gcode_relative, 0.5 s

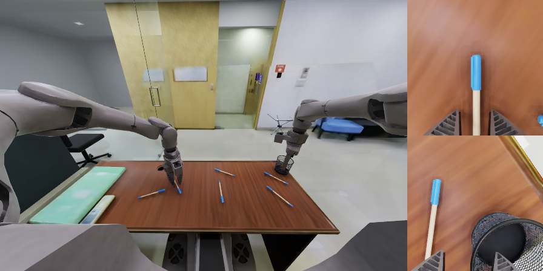R 320 -479 87, 5 -4 -100, 77 -64 6, 48. L 248 187 19, 0 0 -100, -51 86 0, 29. Base. Camera -241 26 590, 89 0 -46, -1 -100 -1

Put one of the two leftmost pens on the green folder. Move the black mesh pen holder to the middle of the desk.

T1 G91 G1 X0.8 Y-0.3 Z0.4 A0.0 B-0.1 C-0.2 S0.0
T2 G91 G1 X0.2 Y0.7 Z-2.0 A0.0 B0.0 C0.0 S3.8
